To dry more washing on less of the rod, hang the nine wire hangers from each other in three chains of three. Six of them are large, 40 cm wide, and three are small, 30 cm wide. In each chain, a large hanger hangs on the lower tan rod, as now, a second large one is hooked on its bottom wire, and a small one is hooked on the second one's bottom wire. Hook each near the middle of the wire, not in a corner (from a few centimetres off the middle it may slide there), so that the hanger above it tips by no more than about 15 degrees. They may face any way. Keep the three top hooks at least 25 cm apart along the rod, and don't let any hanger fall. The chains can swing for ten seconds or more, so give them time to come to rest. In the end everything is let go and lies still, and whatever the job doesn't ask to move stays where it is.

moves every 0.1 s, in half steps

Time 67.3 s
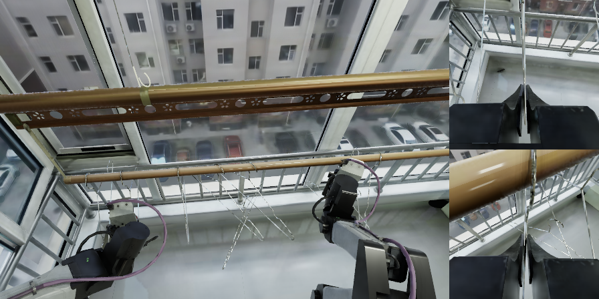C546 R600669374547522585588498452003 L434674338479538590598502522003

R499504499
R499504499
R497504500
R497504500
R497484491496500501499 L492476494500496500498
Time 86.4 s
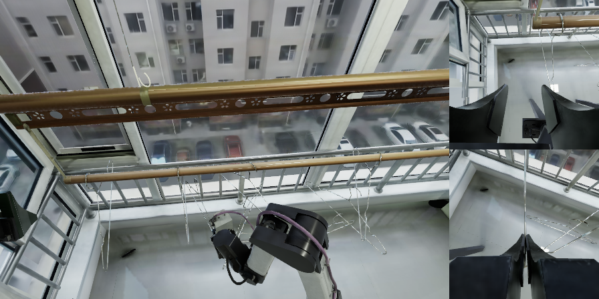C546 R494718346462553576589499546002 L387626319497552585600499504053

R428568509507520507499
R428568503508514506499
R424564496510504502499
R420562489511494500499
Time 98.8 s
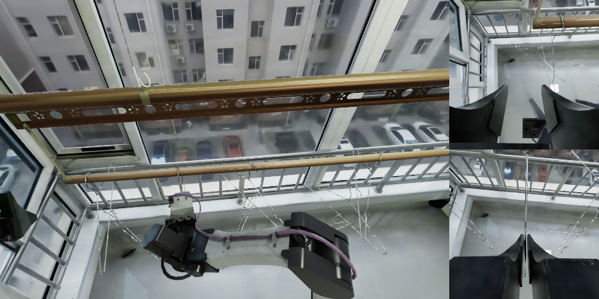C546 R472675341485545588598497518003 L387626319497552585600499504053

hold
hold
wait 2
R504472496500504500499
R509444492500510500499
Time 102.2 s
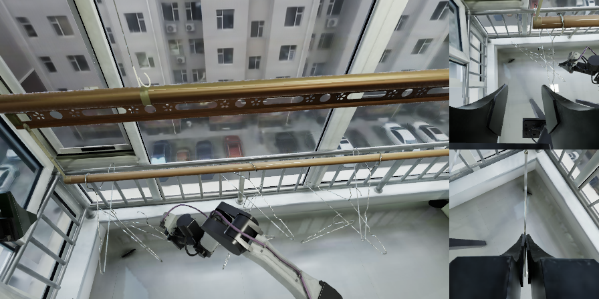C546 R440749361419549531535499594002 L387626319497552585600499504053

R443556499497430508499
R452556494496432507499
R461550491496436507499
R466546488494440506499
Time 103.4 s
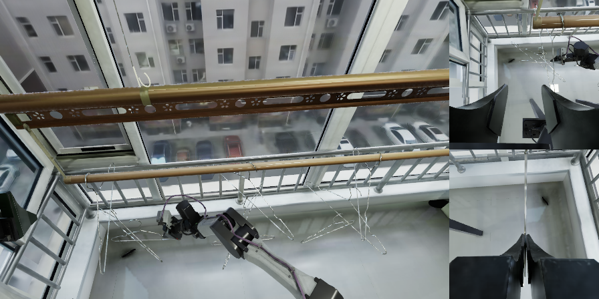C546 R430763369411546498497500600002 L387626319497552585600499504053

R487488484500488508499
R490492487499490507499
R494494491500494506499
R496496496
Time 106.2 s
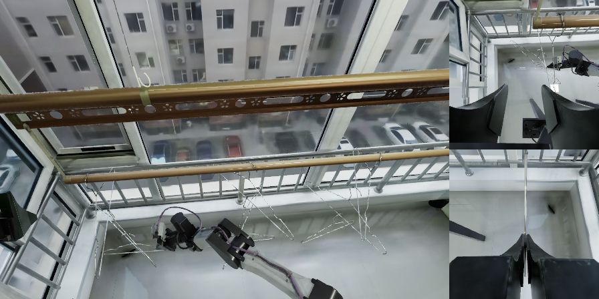C546 R425769358409541493492498600002 L387626319497552585600499504053

R508524503494500494499
R499500507
R497498506
R501502501
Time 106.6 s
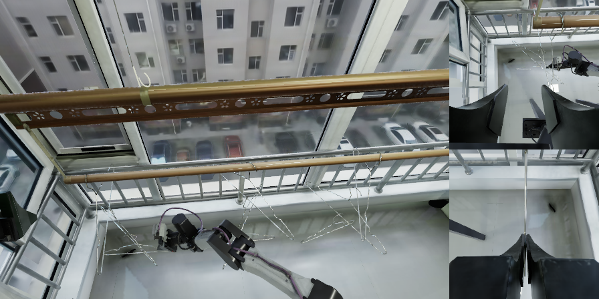C546 R425770358409541493492498600002 L387626319497552585600499504053

R503504503
R501502501
hold
hold
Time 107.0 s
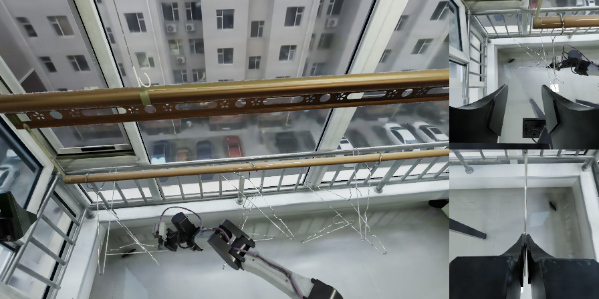C546 R425771359410543493492500600002 L387626319497552585600499504053

R501502499
R500500497
hold
R500502497501500501540
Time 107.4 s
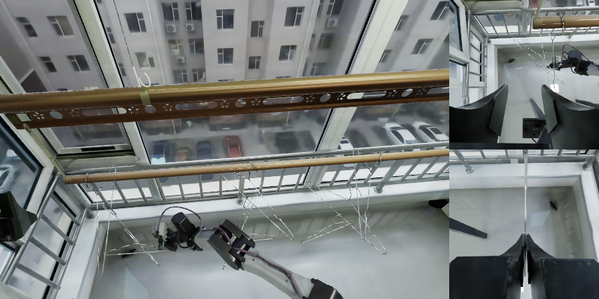C546 R425771359410543493492500600008 L387626319497552585600499504053

R501502499501500501540
R501502499501500501540
R500502500501500501514
R500502500501500501508
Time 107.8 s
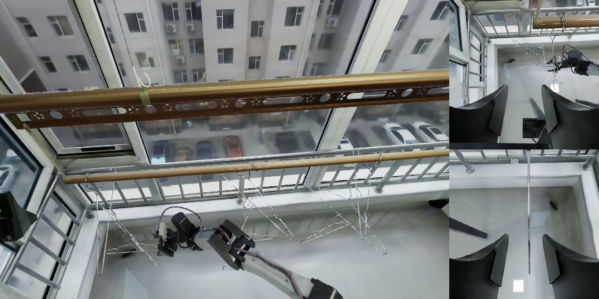C546 R425771359410543493492500600053 L387626319497552585600499504053

hold
hold
hold
R506476506506498506500
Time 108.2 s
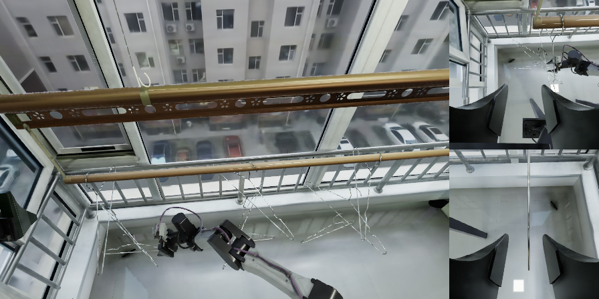C546 R425771358410543493492500600053 L387626319497552585600499504053

R513456507508496509500
R531440509507496507500
R527398527511496511500
R521364544515498513500
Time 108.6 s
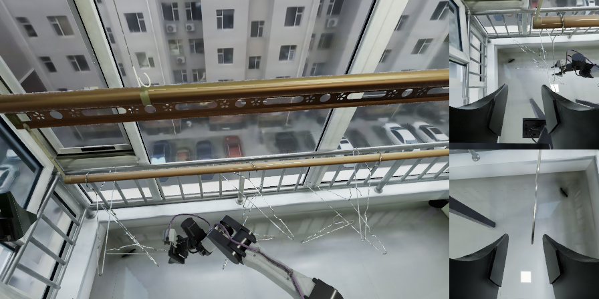C546 R438776353413548490492507599053 L387626319497552585600499504053

R522358548517498509500
R522382540516500499500
R525416529511500489500
R532432516510498479500
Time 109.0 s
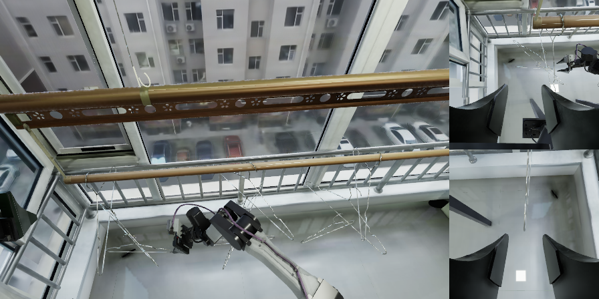C546 R444763358413549492492502600053 L387626319497552585600499504053

R547440510506498466500
R535434513506500472500
R518424524506502480500
R511440523506504489500
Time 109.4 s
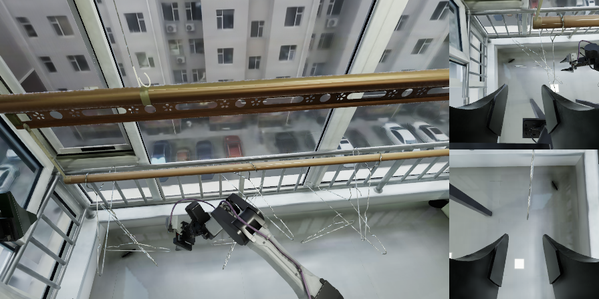C546 R447757359418557492490500600053 L387626319497552585600499504053

R511460514503504489500
R513474507502502490500
R508476506502502490500
R507474507501502493500
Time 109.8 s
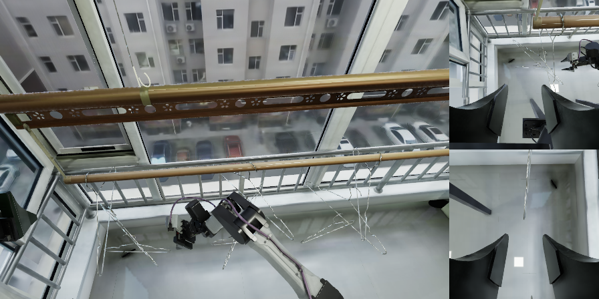C546 R448756359419558492491500600053 L387626319497552585600499504053

R506472509501504493500
R501470510
R497472511
R497484508
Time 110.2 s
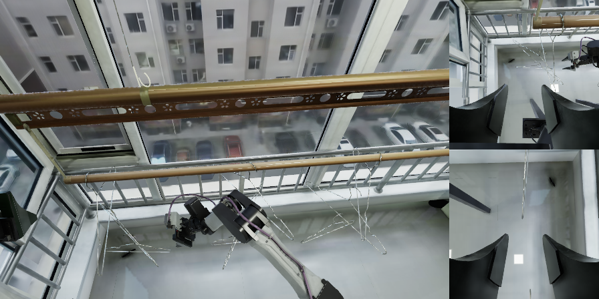C546 R448752361420560494492499600053 L387626319497552585600499504053

hold
R504510496
R504508496
R503508497
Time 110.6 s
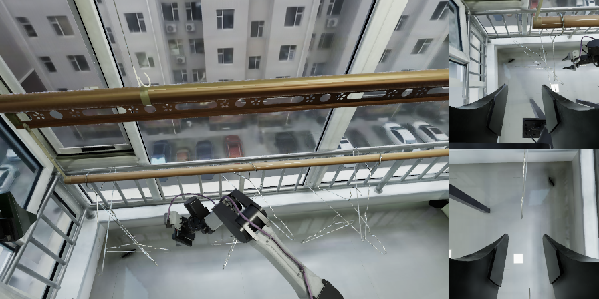C546 R448752361421561494492499600053 L387626319497552585600499504053

R501506496
R501506496
R503506497
R500506497
R500504497
R499504499
R501504499
R500504500
R500504500
R500504500
hold
R501504499
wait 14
R500504497
hold
hold
hold
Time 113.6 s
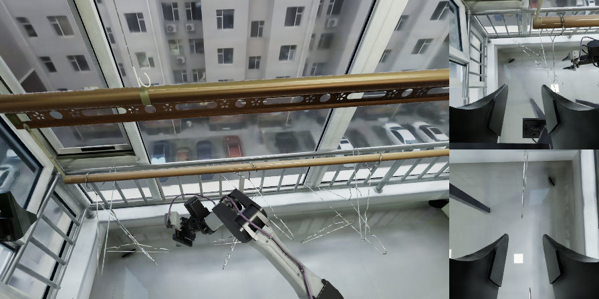C546 R449752361421561494492499600053 L387626319497552585600499504053

hold
hold
hold
hold
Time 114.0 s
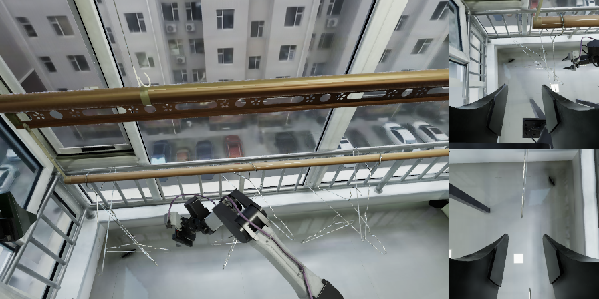C546 R449752361421561494492499600053 L387626319497552585600499504053

hold
hold
hold
hold
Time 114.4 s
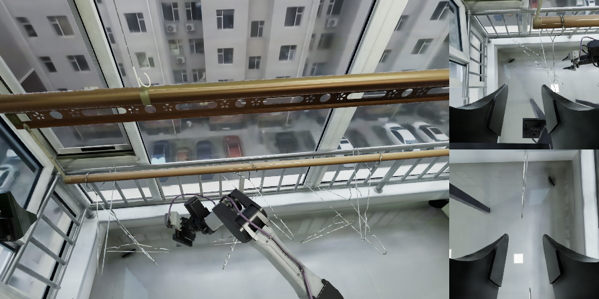C546 R449752361421561494492499600053 L387626319497552585600499504053

hold
hold
hold
hold
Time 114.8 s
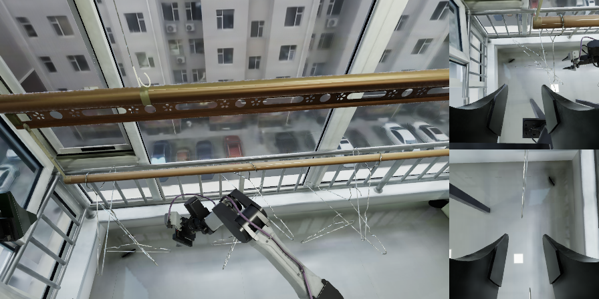C546 R449752361421561494492499600053 L387626319497552585600499504053

hold
hold
hold
hold
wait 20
done
